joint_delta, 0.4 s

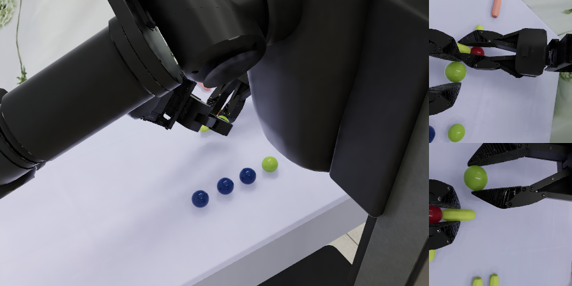R joints -37 -42 70 -100 -16 22 43, 341 1 19, -6 68 -73, 100 8 0, 18. L joints -32 58 -70 -129 38 39 -9, 288 15 65, 16 -67 -72, -97 -23 0, 34. Camera -402 466 823, 60 -38 -70, -53 -85 0

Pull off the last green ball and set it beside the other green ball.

R500500500500500500500489 L414354355551276460231489
